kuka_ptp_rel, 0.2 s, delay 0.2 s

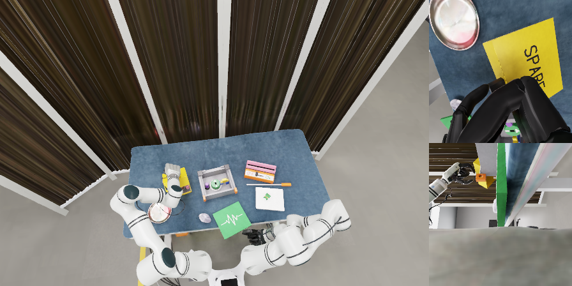R joints 23 -77 8 -109 41 12 -14, 156 -116 5, 52 85 0, 0 0 -100, 36, tips -19 95 112, -35 124 135, -30 86 77, -42 85 60, -61 80 54. L joints -72 -67 -21 -107 -27 63 90, 448 237 142, -17 2 -99, 98 -11 -17, 35, tips 10 92 114, 33 122 142, 31 83 84, 45 84 68, 61 80 58. Camera -95 34 1296, 55 -3 -83, -10 -99 -3

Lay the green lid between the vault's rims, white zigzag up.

R: GRIP(42.0)
L: PTP_REL {A1 0.91, A2 -2.45, A3 0.89, A4 -2.93, A5 2.95, A6 4.39, A7 -2.70}
L: GRIP(40.2)
